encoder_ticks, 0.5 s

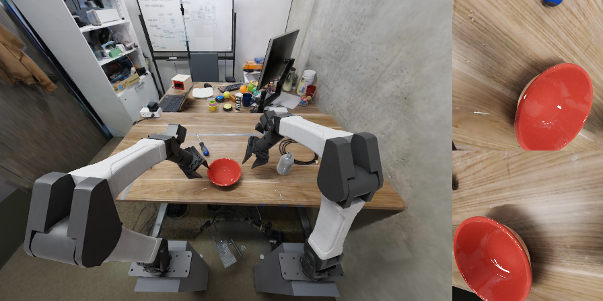R joints 15 110 90 -55 -25 28, 345 -65 120, 12 47 -88, -14 -87 -48, 47. L joints -8 85 61 -42 18 -50, 298 126 123, 35 -36 -87, 53 -69 50, 47. Camera -58 22 632, 69 2 -73, 2 -100 -1
2221,3300,3073,1422,1768,2369,47,1963,3013,2741,1574,2250,1477,47

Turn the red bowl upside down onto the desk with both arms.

2228,3324,3064,1419,1758,2379,46,1958,3028,2715,1579,2260,1457,46
